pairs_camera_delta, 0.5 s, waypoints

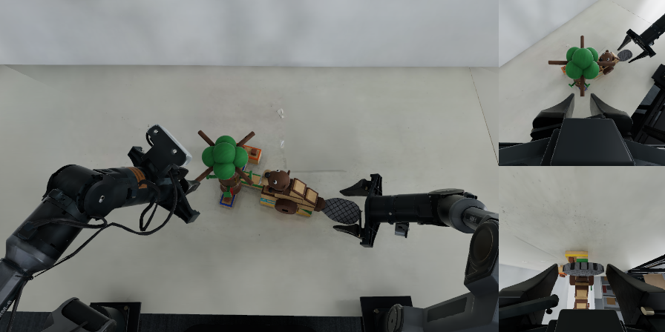R 218 103 812, -68 12 73, -28 87 -40, 81. L -112 26 644, 44 -2 90, 67 67 -31, 25. Camera 849, 0 -42 -91

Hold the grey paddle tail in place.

R: position x=+1 y=+2 z=+1 rotation rx=-0.1 ry=+0.3 rz=-0.1 grip=-11 | L: position x=+0 y=+0 z=+0 grip=-1
